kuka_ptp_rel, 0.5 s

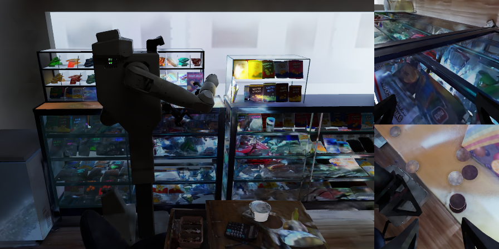R joints -66 -3 75 79 -10 -32 84, 437 286 67, -45 37 -81, 74 66 -11, 47. L joints -39 -3 6 -136 -89 -7 48, 352 248 -100, 75 1 -66, -66 1 -75, 89. Camera 62 -1807 640, 13 93 -34, 99 -14 0

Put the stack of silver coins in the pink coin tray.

R: PTP_REL {A1 -1.72, A2 0.18, A3 2.21, A4 -0.77, A5 -3.11, A6 0.55, A7 -2.13}
R: GRIP(47.3)
L: GRIP(89.0)
